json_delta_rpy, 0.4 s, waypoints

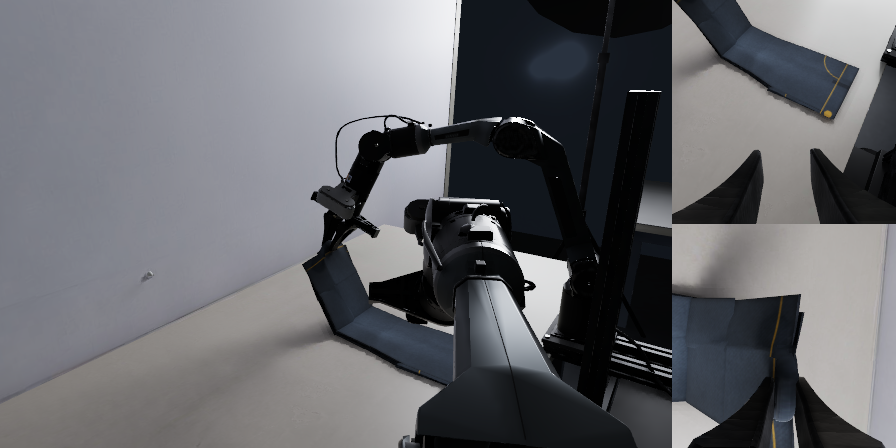R 462 -137 163, 33 25 -91, 94 3 35, 12. L 95 137 233, 38 -66 -64, -87 -50 0, 29. Camera -127 648 513, 56 -77 -30, -81 -59 0

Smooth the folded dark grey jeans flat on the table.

{"right": {"position": {"x": -74.7, "y": 3.5, "z": 68.5}, "rotation": {"roll": -1.4, "pitch": -10.7, "yaw": -1.2}, "grip": 0.08}, "left": {"rotation": {"roll": 0.1, "pitch": -0.1, "yaw": 0.0}, "grip": 0.31}}
